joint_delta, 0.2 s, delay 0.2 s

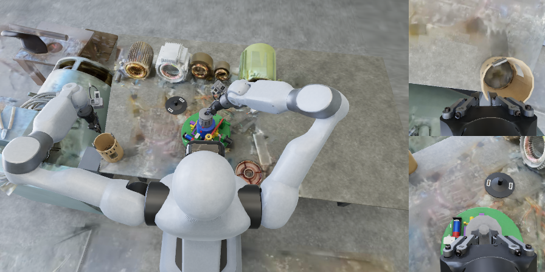R joints 70 67 -115 101 115 -23 -16, 512 -5 245, 25 44 -87, 87 -49 0, 18. L joints -79 -20 129 -83 -22 14 69, 424 530 182, 0 0 -100, -97 -24 0, 16. Camera -170 2 1291, 46 0 -89, 2 -100 1

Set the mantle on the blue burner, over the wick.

R504508488500506511497482 L500500500500500500500501
